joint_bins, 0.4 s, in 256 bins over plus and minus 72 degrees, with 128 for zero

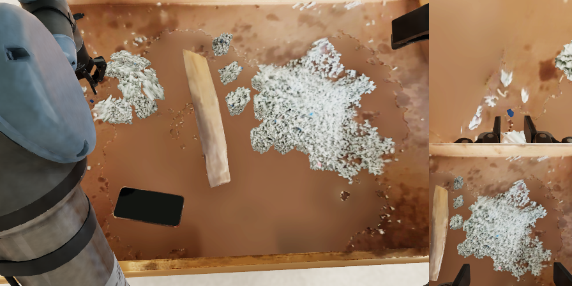R joints -71 -54 -112 -77 81 15, 380 -307 433, 49 0 -87, 1 -100 1, 88. L joints -76 -116 -104 -50 90 -12, 602 266 43, 0 0 -100, 43 -90 0, 28. Camera 67 6 767, 46 -6 -89, -7 -100 3

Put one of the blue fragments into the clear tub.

128 128 128 128 128 128 255 128 127 127 130 128 128 81
